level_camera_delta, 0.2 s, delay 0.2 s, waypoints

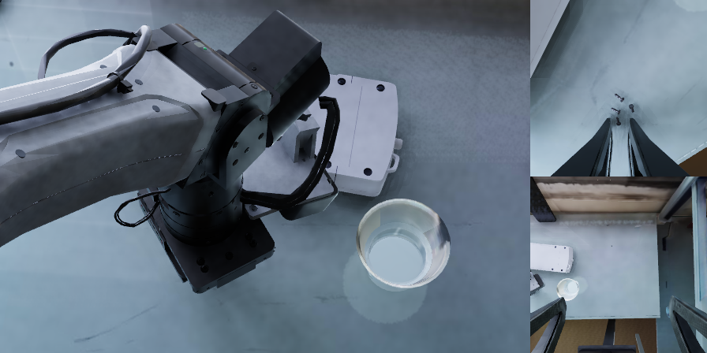R 292 411 263, 3 88 48, 100 0 -7, 98. L -29 702 249, 0 100 -2, 50 -2 -87, 18. Camera 719, 2 91 41, 100 -3 0

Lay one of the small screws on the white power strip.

R500500500500500500501 L502507501501500501499
